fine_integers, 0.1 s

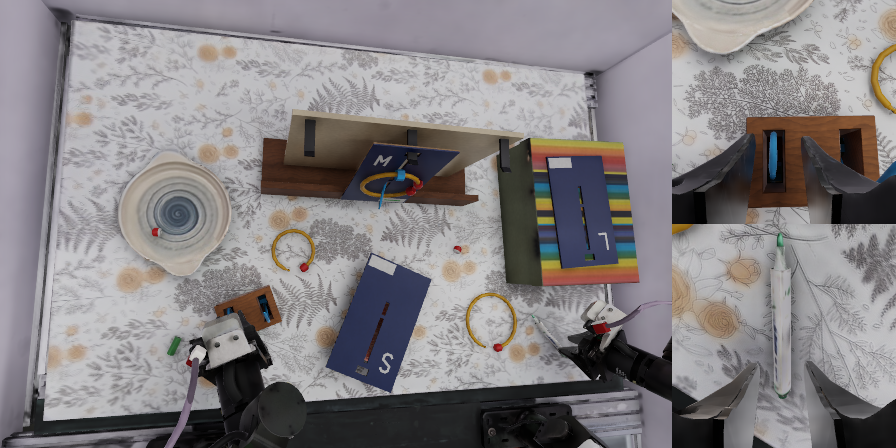R 163 -384 46, 30 29 -91, 66 -75 -2, 27. L 238 270 105, 82 28 -50, 34 -94 3, 29. Camera 315 218 702, 12 -19 -97, -1 -98 19
16310,-38417,4642,-27311,-10246,-5844,2725,23827,27009,10529,-25626,-4639,-14802,2917

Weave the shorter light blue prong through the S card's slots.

16430,-38347,4711,-27314,-10230,-5971,2782,23550,27062,9417,-25701,-4355,-14528,2998
